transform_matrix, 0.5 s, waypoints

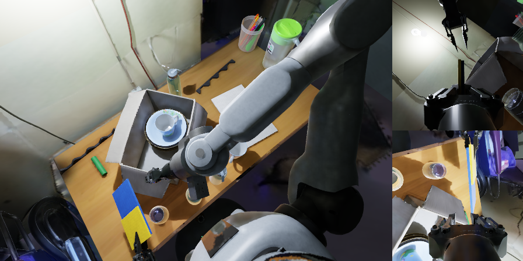R 324 55 297, 33 50 -80, 26 77 59, 33. L 224 191 219, 90 -41 16, -14 -61 -78, 13. Camera 147 11 963, 30 -25 -92, -63 -77 0
right matrix: -0.909 0.257 0.329 0.324 0.398 0.767 0.503 0.055 -0.123 0.588 -0.799 0.297; gripper: 0.033
left matrix: -0.422 -0.136 0.896 0.224 -0.677 -0.610 -0.411 0.191 0.603 -0.781 0.165 0.219; gripper: 0.013

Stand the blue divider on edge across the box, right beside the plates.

right matrix: -0.888 0.228 0.401 0.333 0.427 0.731 0.531 0.067 -0.172 0.643 -0.746 0.306; gripper: 0.032
left matrix: -0.439 -0.183 0.880 0.239 -0.590 -0.680 -0.436 0.167 0.678 -0.710 0.191 0.247; gripper: 0.000
